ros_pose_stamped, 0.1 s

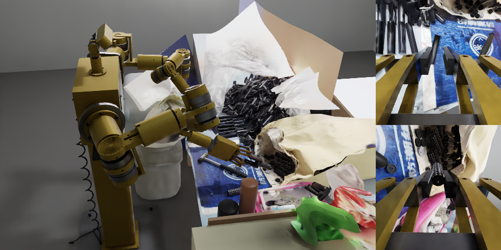R 590 -216 106, 88 -6 -48, 48 -2 88, 19. L 462 68 95, 56 -24 -80, -13 -97 20, 20. Camera 111 -1490 1211, 11 82 -56, 99 -14 0
right_pose: {position: {x: 0.5901, y: -0.2161, z: 0.1059}, orientation: {x: 0.624, y: 0.592, z: 0.345, w: 0.375}}
right_gripper: {position: 0.0191}
left_pose: {position: {x: 0.4623, y: 0.0677, z: 0.0952}, orientation: {x: 0.947, y: -0.032, z: 0.298, w: 0.115}}
left_gripper: {position: 0.0205}

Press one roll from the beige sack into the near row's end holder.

right_pose: {position: {x: 0.5559, y: -0.2185, z: 0.1054}, orientation: {x: 0.484, y: 0.721, z: 0.241, w: 0.434}}
right_gripper: {position: 0.0000}
left_pose: {position: {x: 0.4527, y: 0.0739, z: 0.0687}, orientation: {x: 0.921, y: -0.078, z: 0.372, w: 0.083}}
left_gripper: {position: 0.0346}
